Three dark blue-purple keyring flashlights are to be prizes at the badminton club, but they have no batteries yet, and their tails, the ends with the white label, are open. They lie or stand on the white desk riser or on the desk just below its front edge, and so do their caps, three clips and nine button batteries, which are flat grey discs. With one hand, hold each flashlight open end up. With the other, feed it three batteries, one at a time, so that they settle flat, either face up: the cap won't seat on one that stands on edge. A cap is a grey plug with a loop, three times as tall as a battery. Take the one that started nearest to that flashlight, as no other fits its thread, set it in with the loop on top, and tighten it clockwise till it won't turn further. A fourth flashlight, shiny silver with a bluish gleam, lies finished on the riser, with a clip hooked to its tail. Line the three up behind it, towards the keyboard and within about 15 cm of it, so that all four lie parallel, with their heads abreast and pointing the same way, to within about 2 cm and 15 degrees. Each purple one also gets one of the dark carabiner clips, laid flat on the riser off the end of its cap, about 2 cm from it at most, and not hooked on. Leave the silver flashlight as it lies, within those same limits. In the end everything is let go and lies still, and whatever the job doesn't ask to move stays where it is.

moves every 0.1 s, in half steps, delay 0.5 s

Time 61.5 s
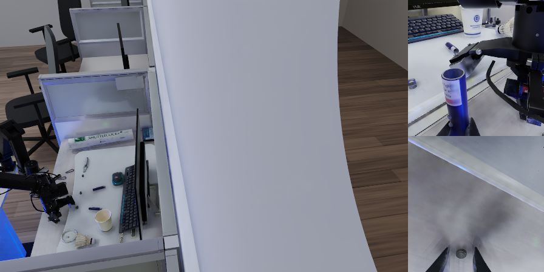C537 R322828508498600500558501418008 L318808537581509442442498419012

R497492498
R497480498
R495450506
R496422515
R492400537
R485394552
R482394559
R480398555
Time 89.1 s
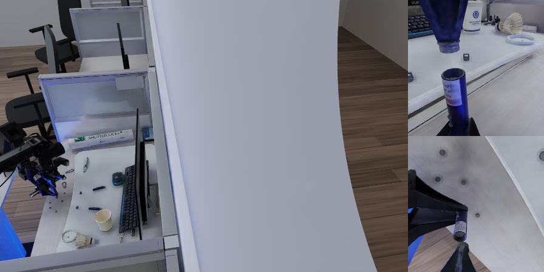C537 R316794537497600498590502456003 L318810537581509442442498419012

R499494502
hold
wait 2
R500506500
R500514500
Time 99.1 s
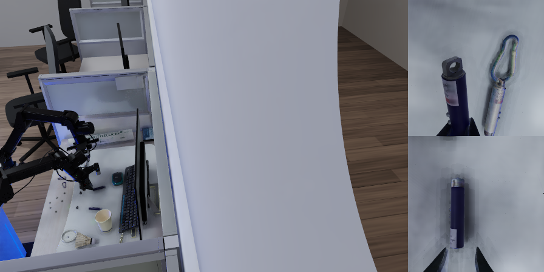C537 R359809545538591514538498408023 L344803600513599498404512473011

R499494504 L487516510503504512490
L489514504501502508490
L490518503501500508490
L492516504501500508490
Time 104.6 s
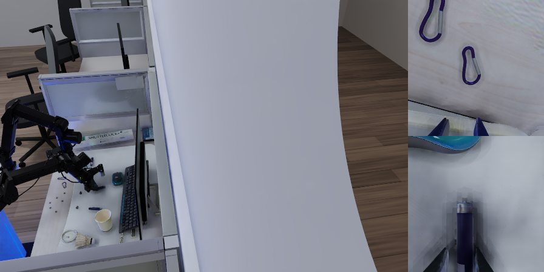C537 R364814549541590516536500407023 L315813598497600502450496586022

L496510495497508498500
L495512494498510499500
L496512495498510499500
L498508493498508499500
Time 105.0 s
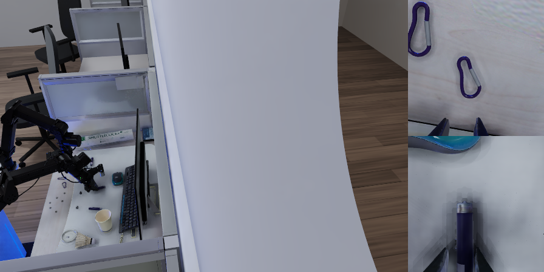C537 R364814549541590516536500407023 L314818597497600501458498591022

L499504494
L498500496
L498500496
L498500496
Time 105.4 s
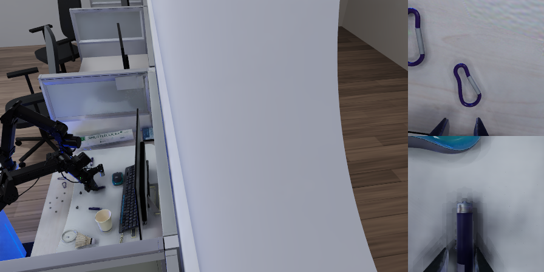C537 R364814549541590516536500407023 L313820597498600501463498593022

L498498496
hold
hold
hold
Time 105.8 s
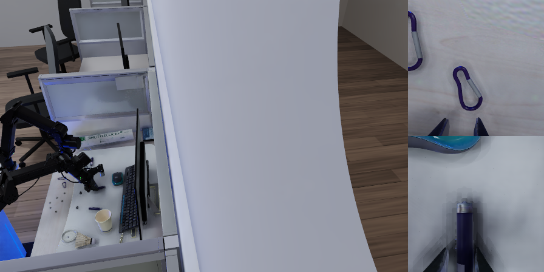C537 R364814549541590516536500407023 L313821597498600501465498594022

hold
hold
R500502497499500502477
R498502499499500502477
R498504499499500502488
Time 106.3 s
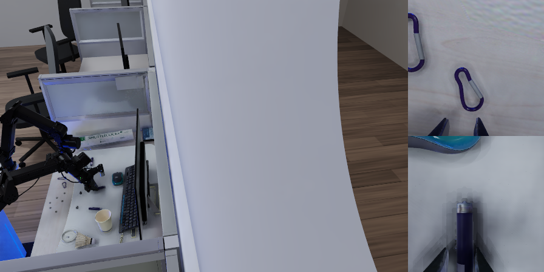C537 R364814549541590516536500407023 L313821596498600501465499594022

R498502499499500502489
R498502499500500503489
hold
hold
R498490499 L506516499500504500489
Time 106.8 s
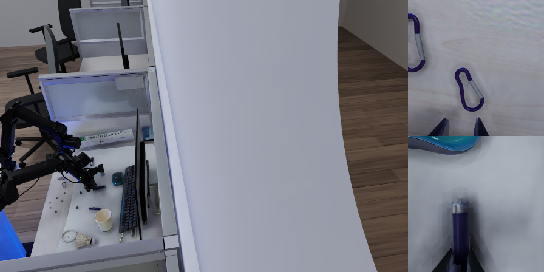C537 R364814549541590516536500407012 L313821596498600500465499594022

R498478499 L510532500500510500489
R489462504499484502490 L507538500500510500494
R482448514502470501490 L503538500
R471448528506462499490 L502528501
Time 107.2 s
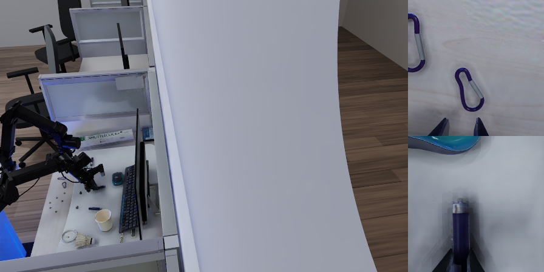C537 R364814549541590516536500407012 L313821596498600500465499594022

R460454535506458499490 L502524501
R456458542508458496490 L502516501
R453460548509456494490 L502510501
R455462549512458491490 L500506503
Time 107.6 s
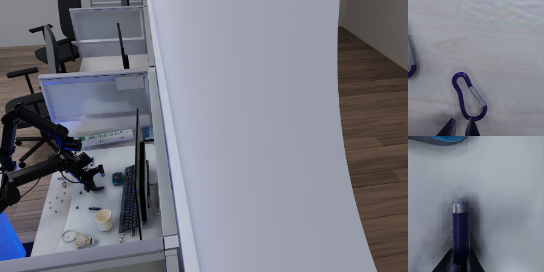C537 R362812547536592515542498409012 L313826596499600500470499595012

R456466547513458493490 L499506502
R459468547514458491490 L499506502
R460470545514460491490 L500506500
R476468537513472493490 L500506500
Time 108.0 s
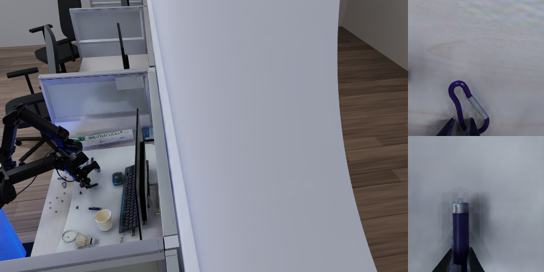C537 R353810550528594521563499422012 L314828596499600500470499595011

R484476533514474491490 L500506500
R489486527514474491490 L500504500
R491488528514476491490 L502504501
R497484528513484493490 L502504501
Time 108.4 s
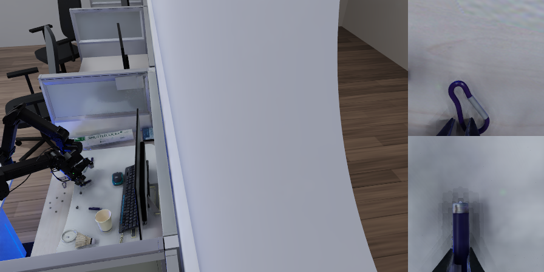C537 R344811554521593529579501439012 L314828596499600500470499595011

R500484523512490494490 L500504500
R500488520511494496490 L500504500
R499488517510496497490 L500504500
R499492514507496498490 L500504500
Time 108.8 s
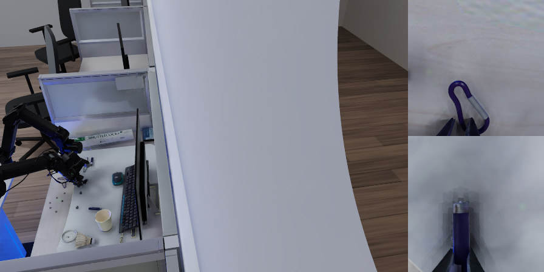C537 R341813556518593533587501450012 L314828596499600500470499595011

R499496514507496498490 L500504500
R499498514507496498490 L500504500
R497500513507498498490 L500504500
R496498512 L500504500
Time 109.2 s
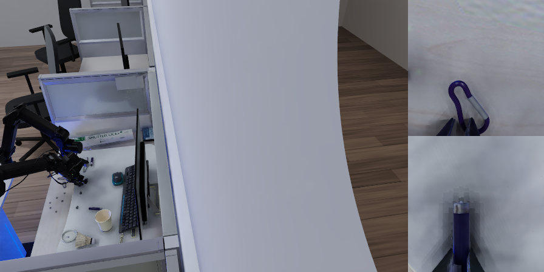C537 R341814557518591536588501453012 L314828596499600500470499595011

R497498510 L500504500
R497498510 L500504500
R497498510 L500506500
R496498512 L500504500
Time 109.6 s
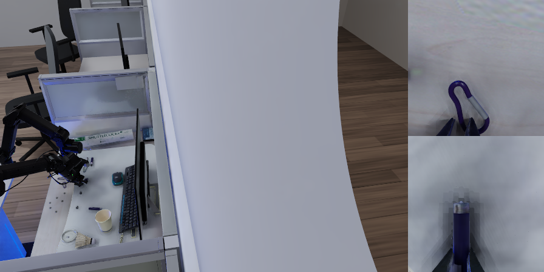C537 R341814558519591538588501453012 L314828596499600500470499595011

R496498512 L500504500
R497498510 L500504500
R497498510 L500504500
R497498510503498500514 L500506500
R497498510503498500511 L500504500
R494498511503496500507 L500504500
R491498511 L500504500
R493498510 L500504500
R494498508 L500504500
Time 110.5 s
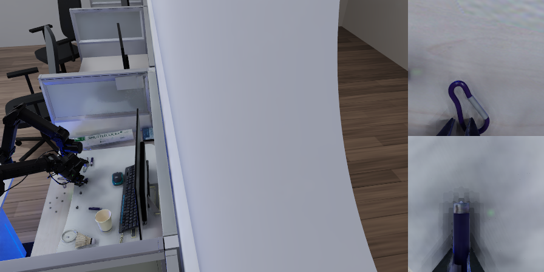C537 R342814558519591538588501453014 L314828596499600500470499595011

R492480504 L500506500
R492460501 L500504500
R479454489495502506500 L500504500
R474448478488508509500 L500504500
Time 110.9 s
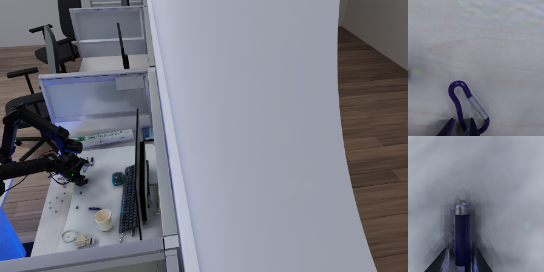C537 R342814558520590538588501453022 L314828596499600500470499595011

R458462466483512512500 L500504500
R448478455481514511500 L500504500
R462486464485512506500 L500504500
R466492466485512506500 L500504500
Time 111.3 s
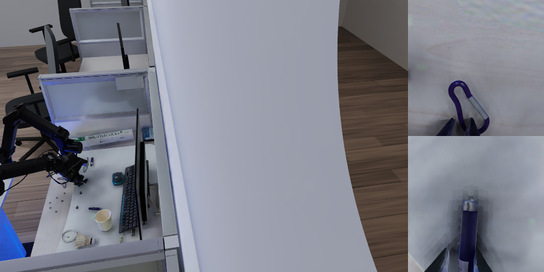C537 R339812557516592536589503454022 L314828596499600500470499595011

R462500461482514507500 L500504500
R469496468486512505500 L500504500
R477510475486512505500 L500504500
R480524477484514505500 L500504500
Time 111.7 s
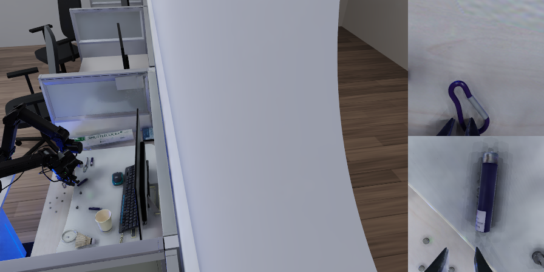C537 R329811551508597523586505449022 L314828596499600500470499595011

R484522478485512503500 L500504500
R488526483485510503500 L500506500
R494526488488510503500 L500504500
R496522489489510501500 L500504500
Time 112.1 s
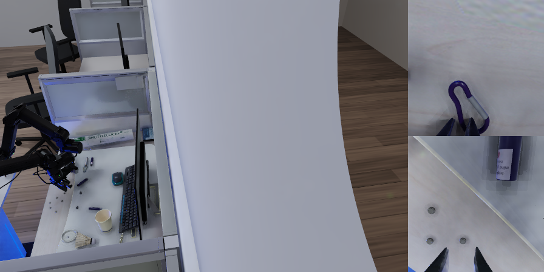C537 R321814545502599512582505443022 L314828596499600500470499595011

R502514494496506499500 L500504500
R507510498 L500504500
R510510500 L500504500
R510508503502502494500 L500504500
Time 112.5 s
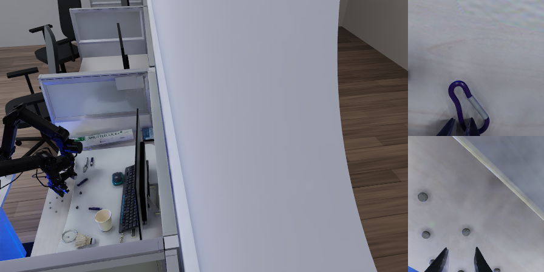C537 R317822541497600500578503438022 L314828596499600500470499595011

R512506504502502494500 L502504501
R513504503502502494500 L500504500
R512502501 L500504500
R512504504 L500504500
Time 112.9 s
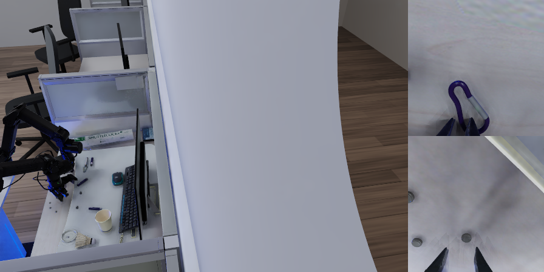C537 R316826540495600497577502436022 L314828596499600500470499595011

R513506503 L500504500
R513504503 L500504500
R512504504 L500504500
R512504504 L500504500
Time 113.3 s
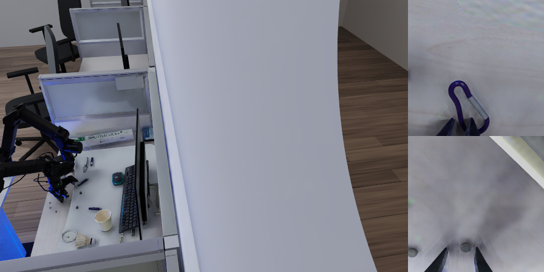C537 R316828540495600497577502436022 L314828596499600500470499595011

R513504503 L500504500
R513504503 L500504500
R512504504 L500504500
R512504504 L500504500
R513504503 L500504500
R512498504 L500504500
R512490504 L500506500
R515492504 L500506500
R516494505 L500504500
R515498504 L500504500
R512502501 L500504500
R512504501 L500504500
R513506503 L500506500
R513504503 L500504500
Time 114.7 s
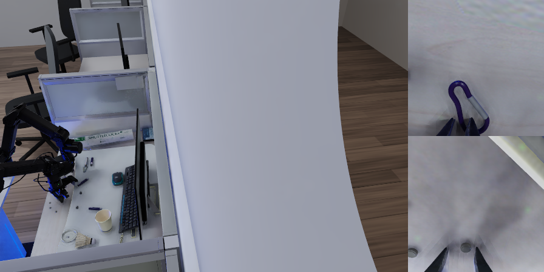C537 R316828541496600497577502436022 L314828596499600500470499595011

R513504503 L500504500
R513504503 L500506500
R513504503 L502504501
R513504503 L500504500
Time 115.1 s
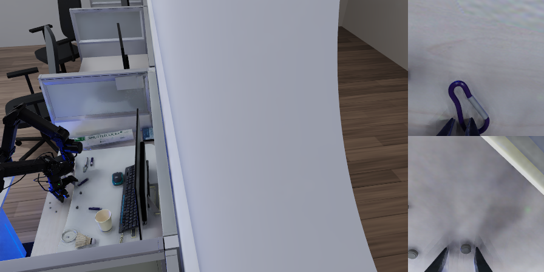C537 R316828541496600498577502436022 L314828596499600500470499595011

R513504503 L500504500
R513504503 L500504500
R513504503 L500504500
R516498502 L500504500
R518492503 L500504500
R519494502 L500504500
R519494502 L500504500
R519498502 L500504500
R516502502 L500504500
R514502501 L500504500
R514504501 L500504500
R516504502 L500504500
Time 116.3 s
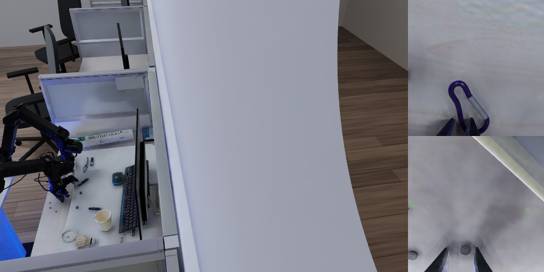C537 R316828541496600497577502436022 L314828596499600500470499595011

R516502502 L500504500
R516502502 L500504500
R516502502 L500504500
R514502501 L500506500
R514504501 L500504500
R516502502 L500504500
R516502502 L500504500
R516502502 L500502500
R516500502 L502498501
R514500501501500496478 L500500500500500500489
R514500501501500496478 L500500500500500500489
R512500501502500497491
R510500500502500497494
R509500502502500497494
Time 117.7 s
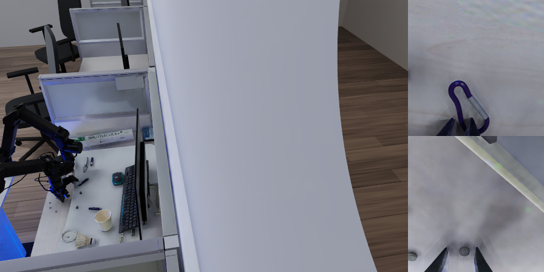C537 R317828541496600497577502436022 L314828596499600500470499595011

R509500502502500497494
R509488502 L501488498
R508476503 L501476498
R506452492501506496494 L507446498498486499498
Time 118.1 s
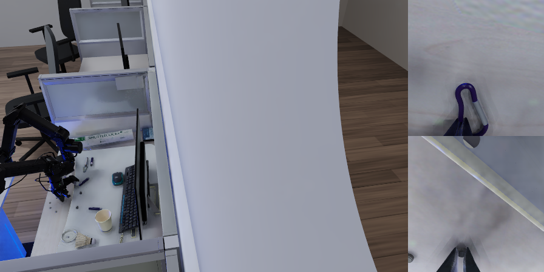C537 R317828541496600498577502436007 L313828596498600501470499595003

R504432478500512497494 L512420497500474497498
R499418449501518496494 L516396495500462497498
R497416425504522495494 L512388494500456500498
R498428423502520497494 L508398496500460500498
R498442433502518497494 L507412498500464500498
R494450442501516498494 L501424498500468500498
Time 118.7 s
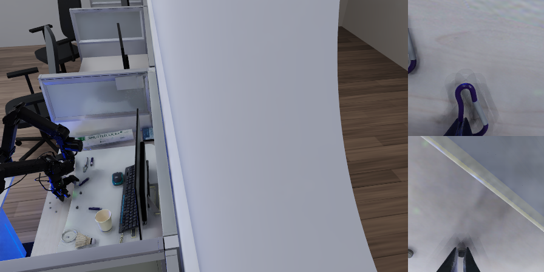C537 R317824539495600497575501434007 L316821596500600500464500593003

R491440430501518498494 L505418496499464494498
R490432417502520497494 L510408497497460488498
R490432414501520496494 L516408495495460484498
R491438420501520496494 L519412495493460480498
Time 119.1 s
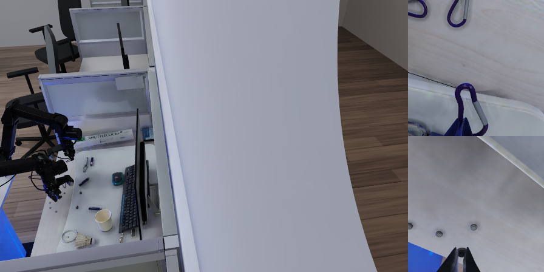C537 R316813526496600498567501426007 L320802595502600499443502582003

R491452440501514498494 L539440489493464482498
R494462455501510498494 L557466485493464487498
R495472471501506498494 L554484486495470494498
R495478484 L544514488494470498498
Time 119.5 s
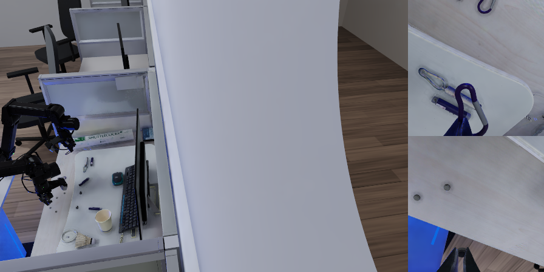C537 R315803511496600499558501418007 L324785594511599498426509567003

R498484493 L540538490494468501498
R500488497 L543544490493470500499
R500488497 L536552492494470501499
R500488497 L529556495495468504499
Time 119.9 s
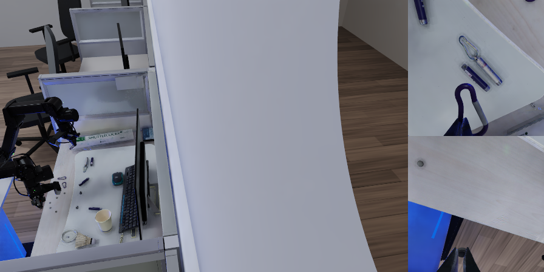C537 R313797502496600499551501414007 L335777591522598497416520550003

R500490497 L524558495495470506499
R501494498 L521562496497470510499
L519558495497470513499
L515546497499474512498
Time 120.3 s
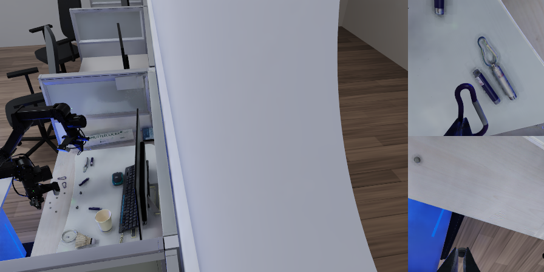C537 R313796502496600499551501414007 L342787589520598497408520533003

L507538498500478510498
L507528498500482507499
L507522498499484504499
L501516498500488503499
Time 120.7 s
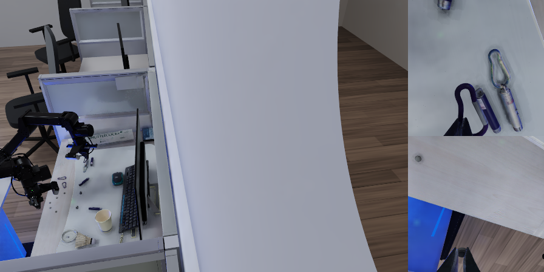C537 R313795501497600499551501414007 L347800588513599497402514516003

L501510498500492500499
L503508500
L503506500
L503498500
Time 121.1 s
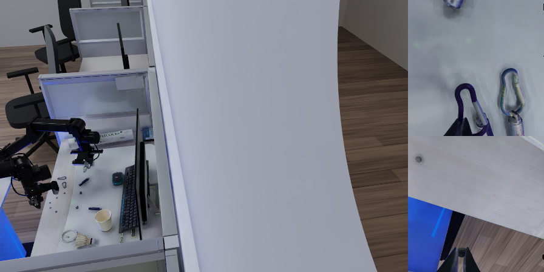C537 R313795501497600499551501414007 L348808588507600498400507504003

L504492501
L504494501
L504494501
L504494501
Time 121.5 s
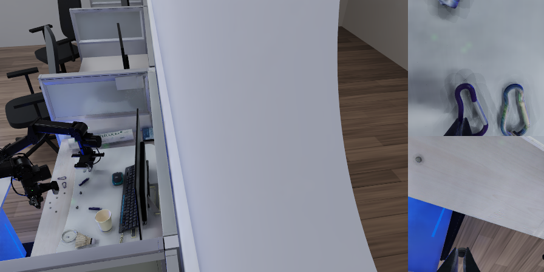C537 R313795501497600499551501414007 L348813588505600499400505502003

L504494501
L504494501
L504494501
L504494501
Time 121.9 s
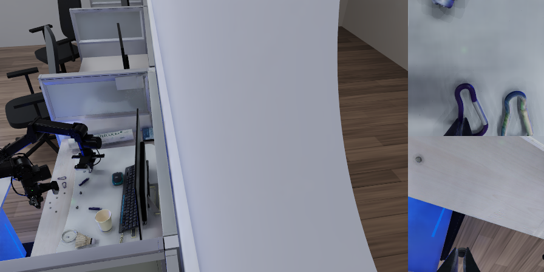C537 R313795501497600499551501414007 L348814588506600498400506502003

L504494501
L503494500
L502494501
L499496502
